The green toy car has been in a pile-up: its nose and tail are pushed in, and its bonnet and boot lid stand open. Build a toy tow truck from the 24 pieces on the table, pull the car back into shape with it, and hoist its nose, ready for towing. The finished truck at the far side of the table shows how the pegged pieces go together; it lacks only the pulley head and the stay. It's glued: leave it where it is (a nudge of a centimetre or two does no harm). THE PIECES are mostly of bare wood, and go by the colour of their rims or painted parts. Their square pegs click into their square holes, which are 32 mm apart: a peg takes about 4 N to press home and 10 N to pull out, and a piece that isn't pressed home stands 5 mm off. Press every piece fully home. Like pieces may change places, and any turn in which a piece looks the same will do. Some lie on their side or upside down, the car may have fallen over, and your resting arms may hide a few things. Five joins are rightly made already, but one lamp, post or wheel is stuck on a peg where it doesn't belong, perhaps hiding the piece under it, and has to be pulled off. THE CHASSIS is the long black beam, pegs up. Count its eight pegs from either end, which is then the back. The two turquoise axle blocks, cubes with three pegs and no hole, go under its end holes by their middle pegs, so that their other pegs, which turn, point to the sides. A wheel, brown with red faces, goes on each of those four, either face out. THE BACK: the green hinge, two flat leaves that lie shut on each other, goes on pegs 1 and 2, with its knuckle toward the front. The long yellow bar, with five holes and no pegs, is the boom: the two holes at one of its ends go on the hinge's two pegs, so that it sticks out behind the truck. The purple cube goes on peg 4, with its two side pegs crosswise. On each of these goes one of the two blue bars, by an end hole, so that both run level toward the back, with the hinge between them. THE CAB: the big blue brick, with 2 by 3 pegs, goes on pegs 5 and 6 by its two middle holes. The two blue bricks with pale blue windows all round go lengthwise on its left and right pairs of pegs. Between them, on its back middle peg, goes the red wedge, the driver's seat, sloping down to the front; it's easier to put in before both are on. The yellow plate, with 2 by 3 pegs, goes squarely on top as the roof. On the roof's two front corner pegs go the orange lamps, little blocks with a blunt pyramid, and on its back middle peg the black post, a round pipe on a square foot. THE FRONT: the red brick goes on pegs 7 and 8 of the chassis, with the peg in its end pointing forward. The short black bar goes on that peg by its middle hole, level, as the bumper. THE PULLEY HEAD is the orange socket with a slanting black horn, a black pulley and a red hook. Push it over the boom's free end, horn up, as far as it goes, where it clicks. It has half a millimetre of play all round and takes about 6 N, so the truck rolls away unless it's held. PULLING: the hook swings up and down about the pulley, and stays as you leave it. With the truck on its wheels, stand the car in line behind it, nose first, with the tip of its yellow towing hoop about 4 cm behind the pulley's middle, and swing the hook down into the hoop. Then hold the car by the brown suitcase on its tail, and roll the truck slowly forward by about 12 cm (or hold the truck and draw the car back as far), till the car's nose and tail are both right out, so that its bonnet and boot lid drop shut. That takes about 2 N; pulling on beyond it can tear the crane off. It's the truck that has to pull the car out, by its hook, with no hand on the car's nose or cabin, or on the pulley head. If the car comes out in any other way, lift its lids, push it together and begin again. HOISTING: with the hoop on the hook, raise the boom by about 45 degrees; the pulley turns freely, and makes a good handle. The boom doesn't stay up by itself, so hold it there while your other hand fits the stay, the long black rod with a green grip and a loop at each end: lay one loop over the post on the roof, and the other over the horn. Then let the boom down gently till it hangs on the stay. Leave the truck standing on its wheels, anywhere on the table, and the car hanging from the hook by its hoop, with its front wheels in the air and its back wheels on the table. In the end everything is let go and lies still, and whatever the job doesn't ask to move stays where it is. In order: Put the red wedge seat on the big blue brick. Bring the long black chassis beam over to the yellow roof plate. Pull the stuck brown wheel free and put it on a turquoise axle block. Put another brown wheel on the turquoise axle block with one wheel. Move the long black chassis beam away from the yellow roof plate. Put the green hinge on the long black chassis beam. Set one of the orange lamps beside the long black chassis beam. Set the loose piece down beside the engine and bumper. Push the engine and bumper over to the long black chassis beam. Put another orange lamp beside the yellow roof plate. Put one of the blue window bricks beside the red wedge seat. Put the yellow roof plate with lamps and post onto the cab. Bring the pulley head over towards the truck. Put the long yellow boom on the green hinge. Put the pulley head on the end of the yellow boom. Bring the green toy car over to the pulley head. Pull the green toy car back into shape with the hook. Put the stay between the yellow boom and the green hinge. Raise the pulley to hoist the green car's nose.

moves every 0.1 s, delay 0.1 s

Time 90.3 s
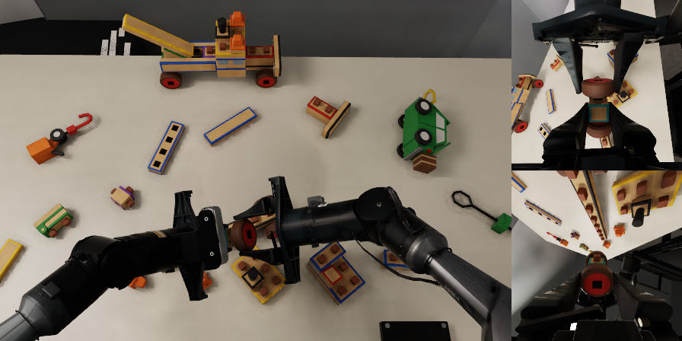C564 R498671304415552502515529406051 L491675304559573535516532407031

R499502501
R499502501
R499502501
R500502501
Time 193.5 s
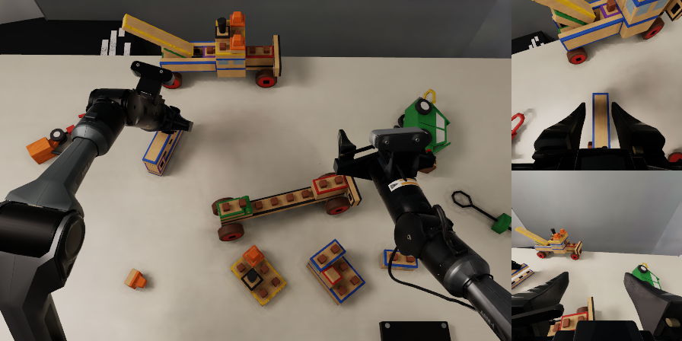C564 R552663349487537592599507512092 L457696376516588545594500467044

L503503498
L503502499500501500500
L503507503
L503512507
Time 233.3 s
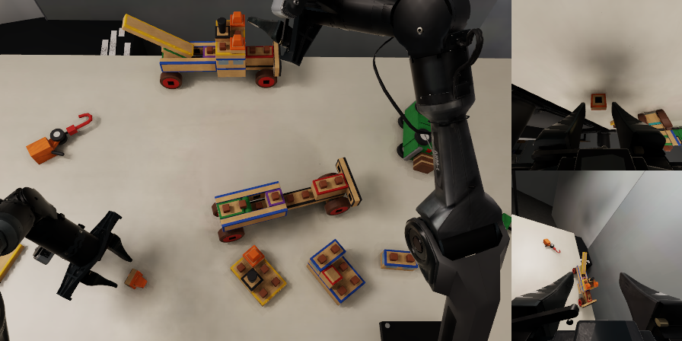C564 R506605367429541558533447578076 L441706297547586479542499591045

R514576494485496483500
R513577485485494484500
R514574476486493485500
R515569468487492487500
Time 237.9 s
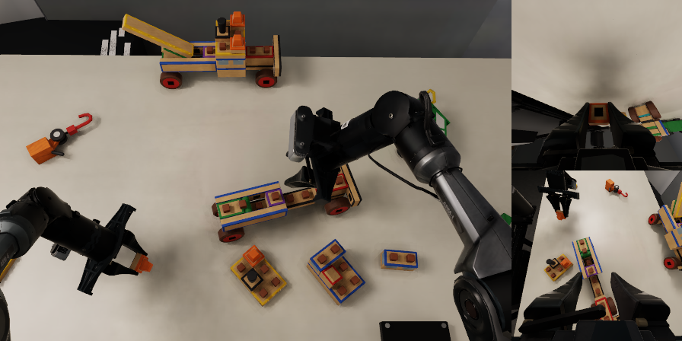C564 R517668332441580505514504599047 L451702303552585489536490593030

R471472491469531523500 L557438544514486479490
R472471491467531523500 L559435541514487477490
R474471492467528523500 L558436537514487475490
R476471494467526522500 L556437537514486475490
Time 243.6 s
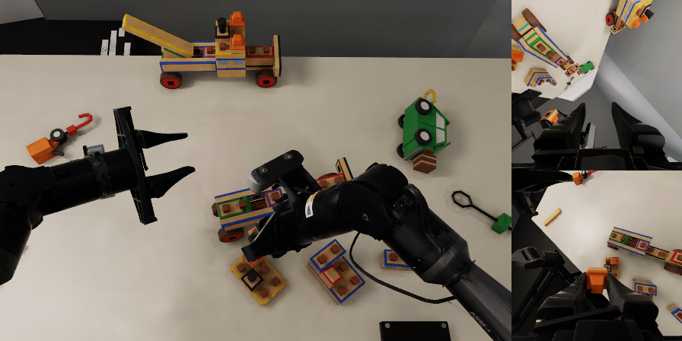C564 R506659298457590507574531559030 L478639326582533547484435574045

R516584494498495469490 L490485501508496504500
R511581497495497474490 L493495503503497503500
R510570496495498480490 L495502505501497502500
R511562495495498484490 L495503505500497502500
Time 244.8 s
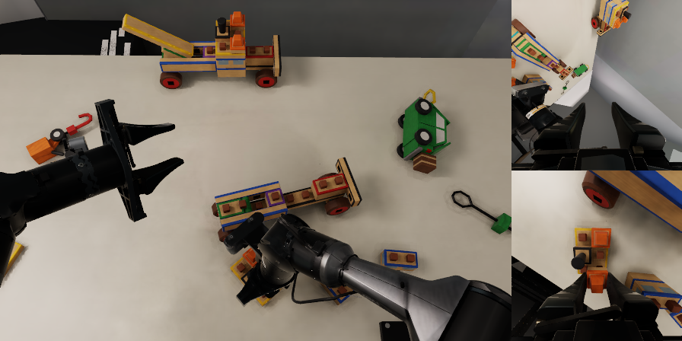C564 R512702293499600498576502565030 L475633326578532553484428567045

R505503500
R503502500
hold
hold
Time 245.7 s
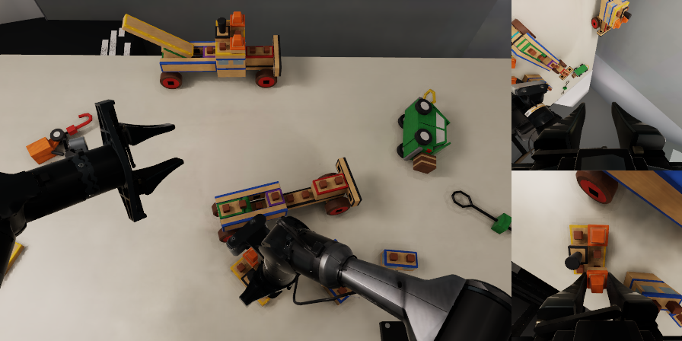C564 R513704293501600498576500565030 L475633326578532553484428567045

R499506501
R499503500
hold
hold
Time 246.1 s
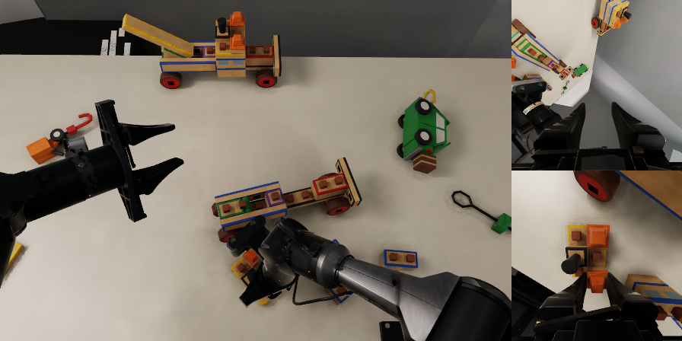C564 R513706293501600498576500565030 L475633326578532553484428567045

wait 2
R500500500
R500502500
R500503500
R499504500
R499502500
hold
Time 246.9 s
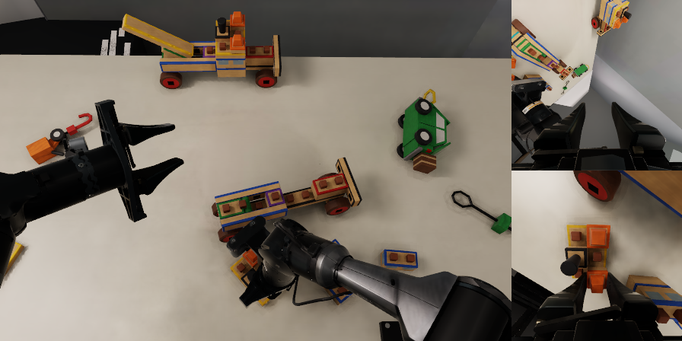C564 R513707293501600499576500565030 L475633326578532553484428567045

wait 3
R500499500501500501490
R504507498499500499490
R507514495498500497490
R510518493497500496490
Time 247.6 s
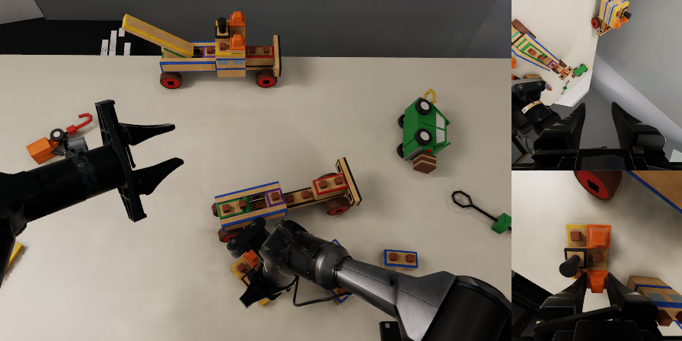C564 R513708293501600499576500565030 L475633326578532553484428567045

R512521492496501495490
R511518492496500495490
R511515492497500495490
R510515493497500496490
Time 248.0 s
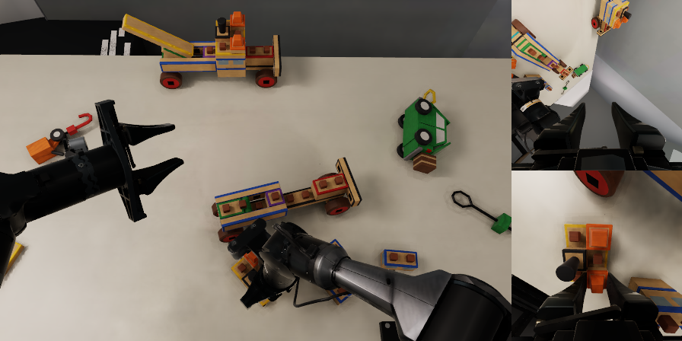C564 R513709293501600499576500565030 L475633326578532553484428567045

R509515494497501496490
R505508497498500498490
R500501500500500500490
R499500501
R498498502500501501490
R498498501
R498499501
R498499501
R498499501
R498499501
R498499501
R499499501
R499499501
R499499501
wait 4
R499499501500500500514
R500499500501500501507
R500486500
R501473500
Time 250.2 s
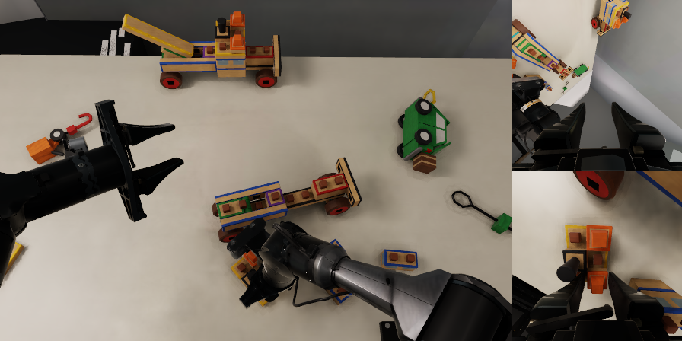C564 R513709293500600499576500565038 L475633326578532553484428567045

R511455507500504501500
R521444514501508500500
R542452523501515500540
R559465528500520499540
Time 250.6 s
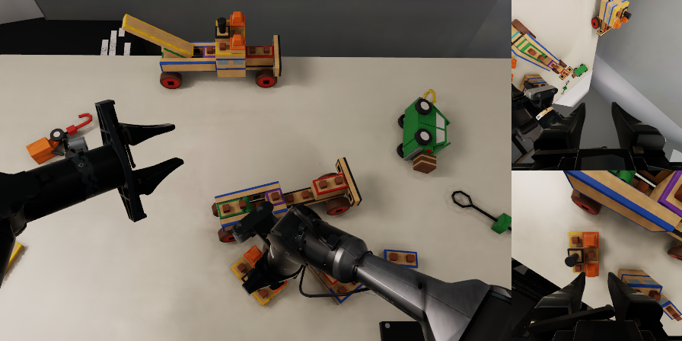C564 R515695297497600501580501560044 L475633326578532553484428567045

R573484526499524498526
R581498520498526498507
R584509508497527498500
R584514501497527498500
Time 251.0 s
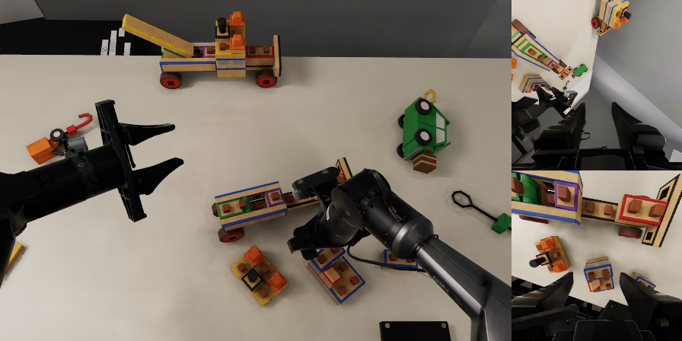C564 R538689307497600501594502533077 L475633326578532553484428567045

R578516492498526498500
R572517487499525499500
R559520483499521499500
R548522482499517499500
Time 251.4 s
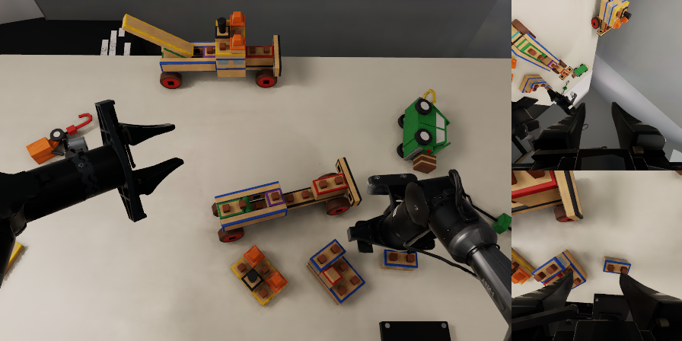C564 R564694306498600498600502501077 L475633326578532553484428567045

R528526488499509499500
R514528493500503499500
R505520496
R503512496
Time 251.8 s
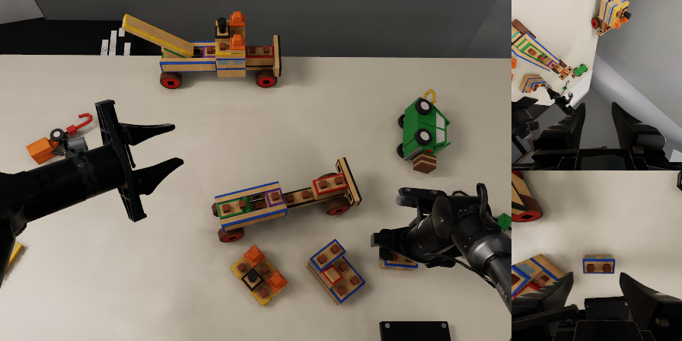C564 R573701303498600499599502488077 L475633326578532553484428567045

R502506496
R502504496
R501504495
R501504495
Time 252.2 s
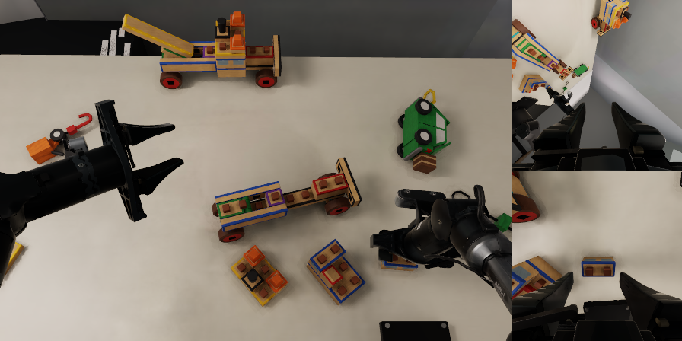C564 R573702303498600499599502488077 L475633326578532553484428567045

R501503496
R501502497
R501501499
hold
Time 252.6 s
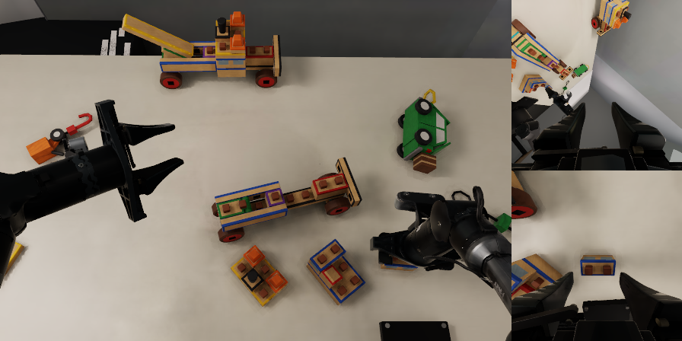C564 R573703302498600498599502489077 L475633326578532553484428567045

hold
hold
hold
R500509500501499499500
R501518501
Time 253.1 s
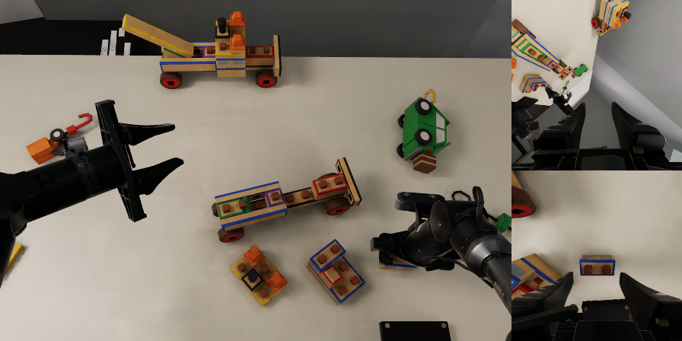C564 R574704302499600498599501489077 L475633326578532553484428567045

R501522501
R500522501
R500516501
R499511501
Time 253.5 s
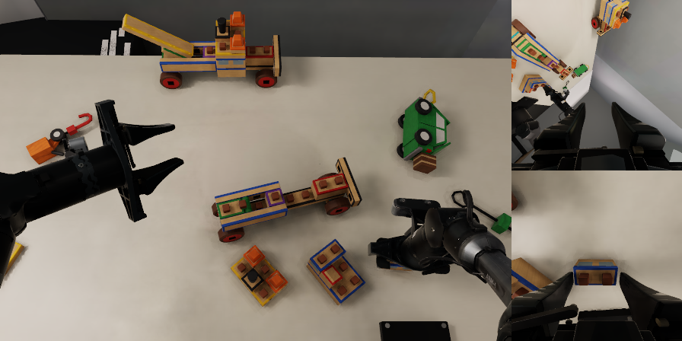C564 R574710302500600498599500489077 L475633326578532553484428567045

R499505501
R499502501
R499500500500499500473
R499500500500499500473
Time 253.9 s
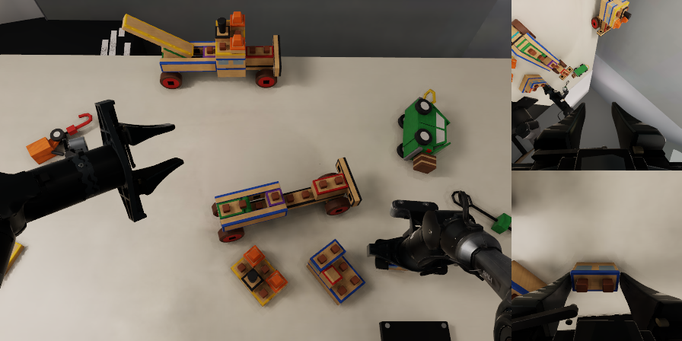C564 R574712302500600499599500489071 L475633326578532553484428567045

R499500500500500500485
R499500500500500500488
R499500500500500500488
R499500500500500500488
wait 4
R496486499500498500490
R493472499500496500490
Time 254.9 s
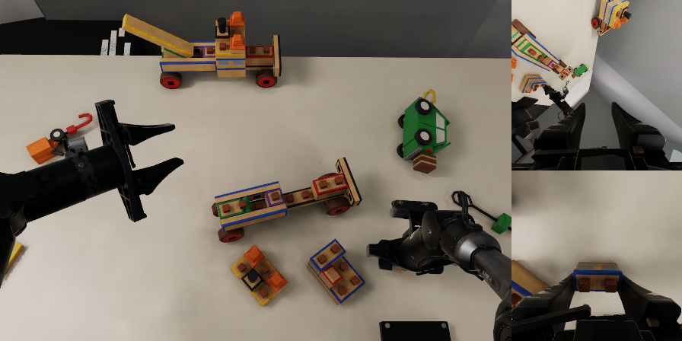C564 R574712302500600499600500491063 L475633326578532553484428567045

R476462492500483500490
R461459486500471500490
R452464477500462500490
R451468472499459500490
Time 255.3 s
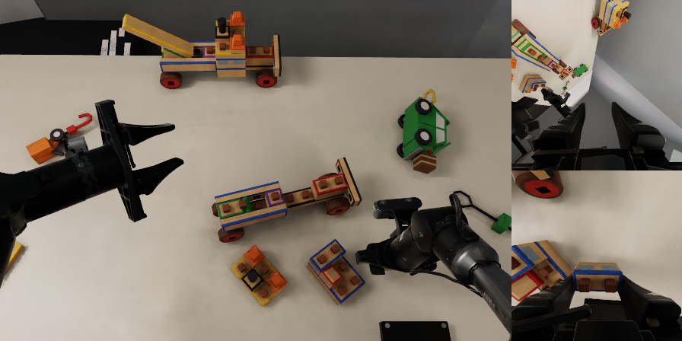C564 R565702299500600499599500513063 L475633326578532553484428567045

R459474471500462500490
R466479472500467500490
R479495482500479501490
R488508491500488501490
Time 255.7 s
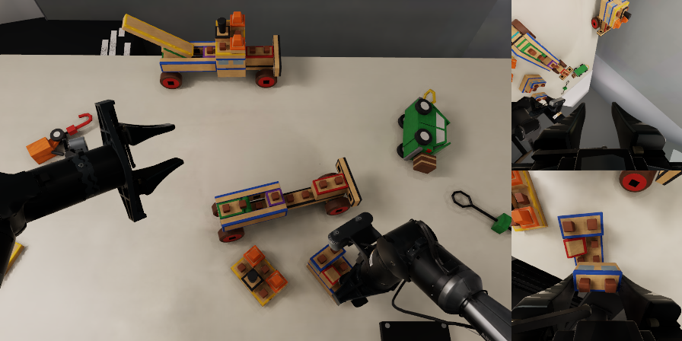C564 R551696289502600498585500553063 L475633326578532553484428567045

R495509497500495501490
R497505499
R498501500
hold
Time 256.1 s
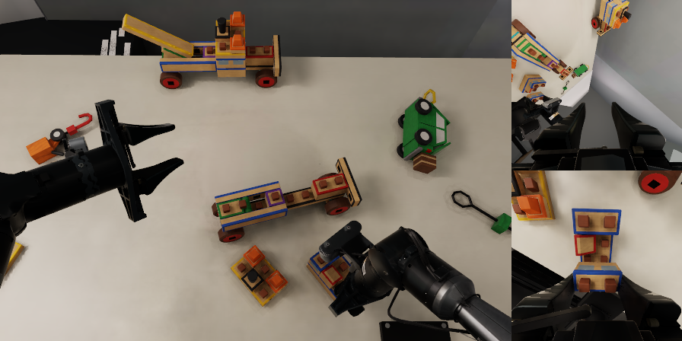C564 R550698287502600498581500559063 L475633326578532553484428567045

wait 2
R498502502500500502490
R496504503
R495505504501500502490
R495506505502501502490
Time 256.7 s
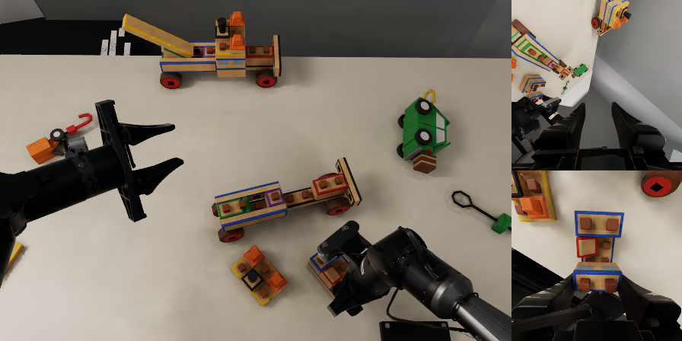C564 R549698288501600498580500560063 L475633326578532553484428567045

R496505504
R497505503
R498504501
R498504501
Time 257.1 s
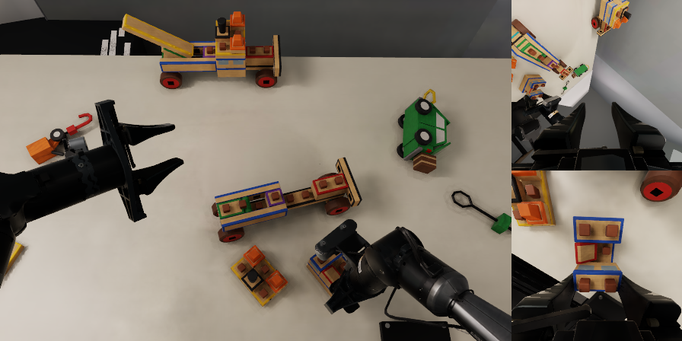C564 R548700289500600500580500560063 L475633326578532553484428567045

R498503500
R499501500
hold
hold
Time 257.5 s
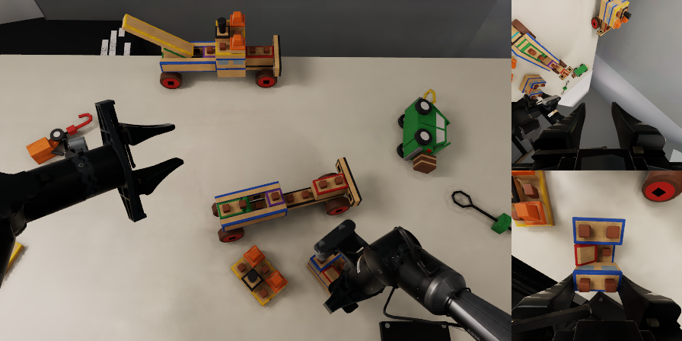C564 R548701289499600500580500560063 L475633326578532553484428567045

R499502499499501500490
R499503499498500500490
R499504500498500499490
R499504500498500499490
R499502500
R500500501
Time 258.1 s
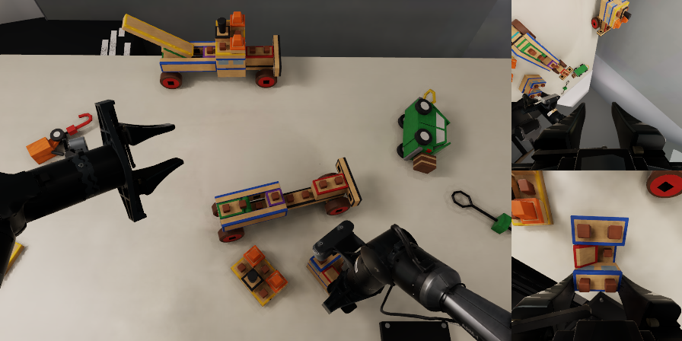C564 R548703289500600498580501559063 L475633326578532553484428567045

R499499501
hold
R499500500
R499500500499501501490
R502505495497501500490
R506511490496501498490
R508515487495500497490
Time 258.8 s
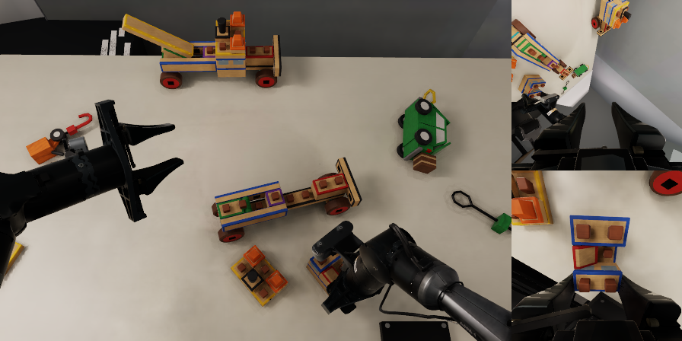C564 R547703289500600497581502559063 L475633326578532553484428567045

R510520484493500496490
R510518484493500496490
R509513486495500497490
R509512487495500497490
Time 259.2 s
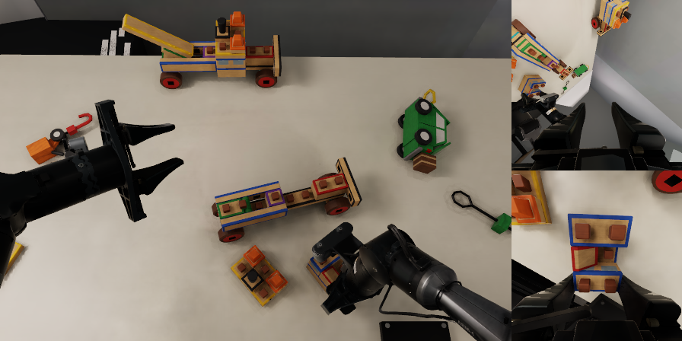C564 R548704289500600497581502559063 L475633326578532553484428567045

R509512487495500497490
R504506493497500499490
R500501499500500500490
R499499501501500501490
R499500501
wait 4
R499500500500500501515
R499500499499501501515
R498485501500501501510
R499470503
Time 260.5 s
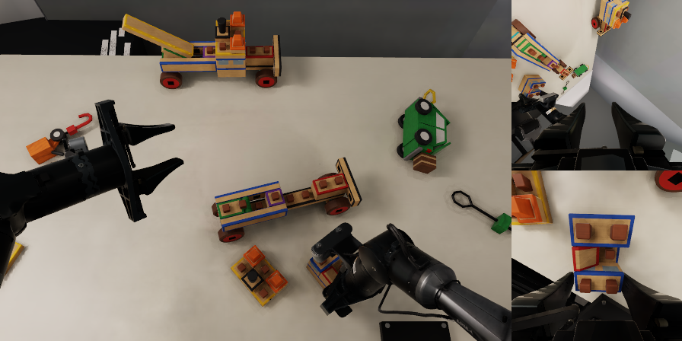C564 R547704288499600496581503559076 L475633326578532553484428567045

R485454515512501501500
R472446524521502501500
R449461530529502506500
R434479531533502512500
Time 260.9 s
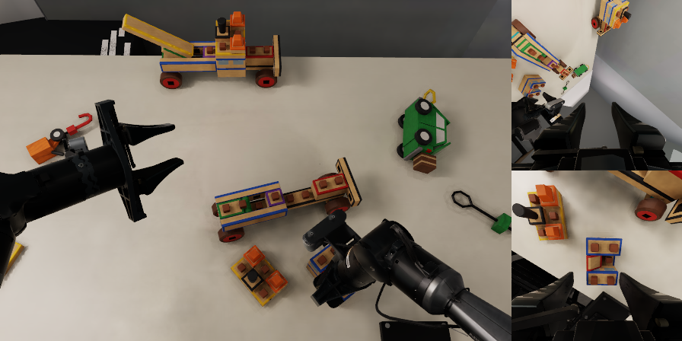C564 R539692293497600508581497559076 L475633326578532553484428567045

R428503516527499518500
R426519502520495522500
R440529489510492519500
R452532484505492516500
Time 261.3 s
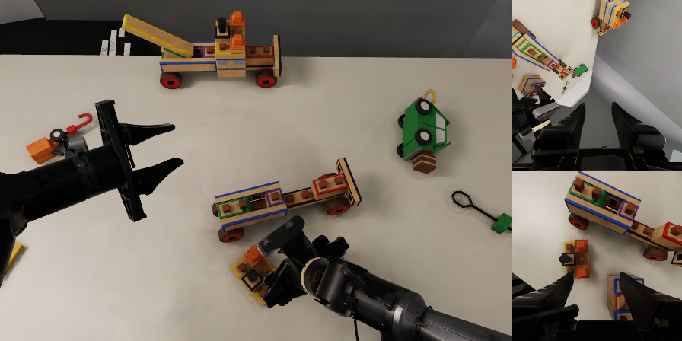C564 R517694297480592534580496559076 L475633326578532553484428567045

R470528492502495510500
R482525500501497506500
R492514503501498502500
R497506501
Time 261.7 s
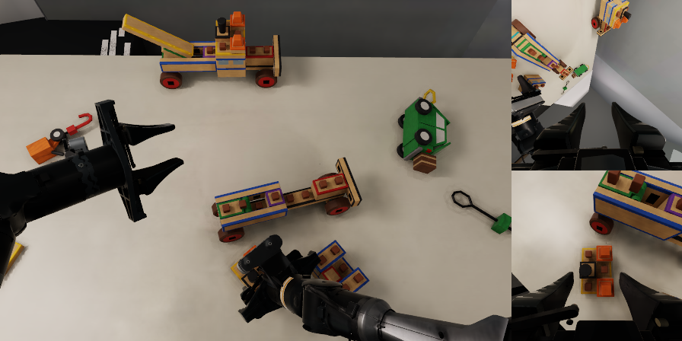C564 R507704294468588535578503563076 L475633326578532553484428567045

hold
hold
hold
hold
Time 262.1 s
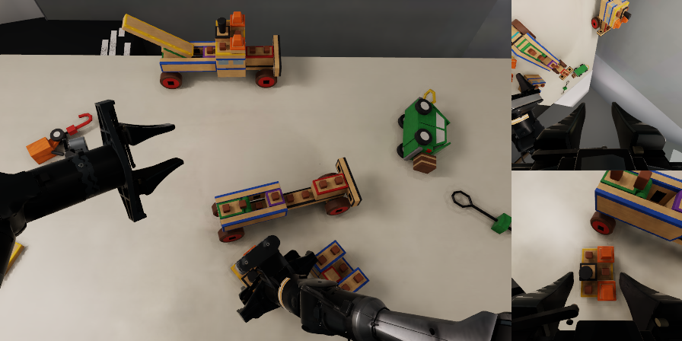C564 R506705295468588535577502563076 L475633326578532553484428567045

hold
hold
hold
hold
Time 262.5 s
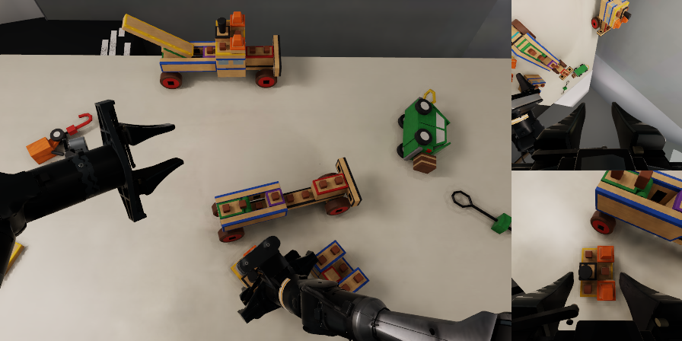C564 R506705294468588535577502564076 L475633326578532553484428567045

hold
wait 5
R497507503
R494515506
R493520508
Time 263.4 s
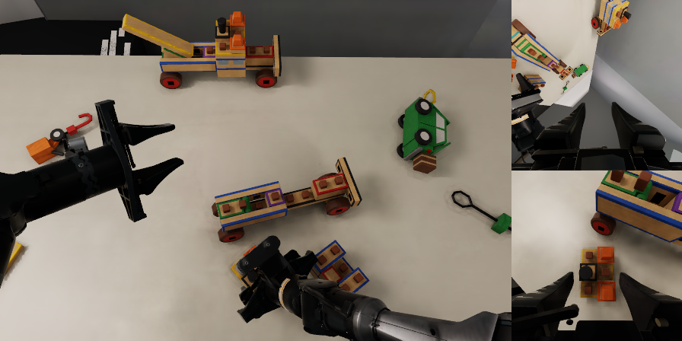C564 R506705295467588536577502564076 L475633326578532553484428567045

R493520509
R494514509
R495509508
R496504506
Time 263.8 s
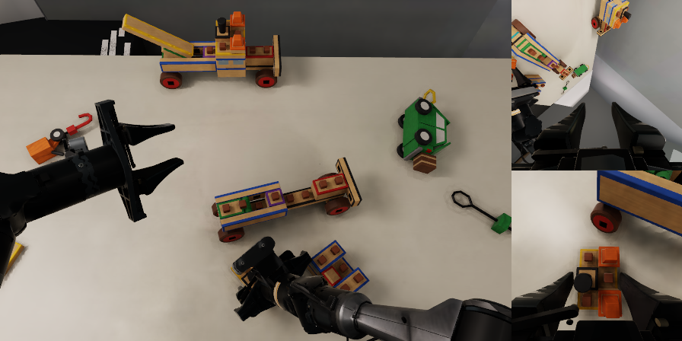C564 R504711296468588535576502565076 L475633326578532553484428567045

R497502505
R497501505
R498501505
R498500505
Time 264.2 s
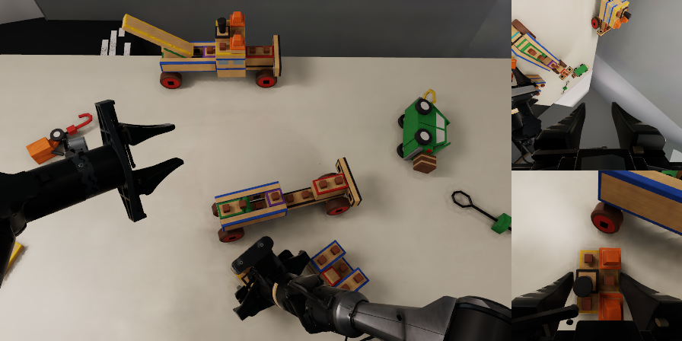C564 R504712296467588535576502565076 L475633326578532553484428567045

R498500505
R499500504
R500500502
R500500501500500500474
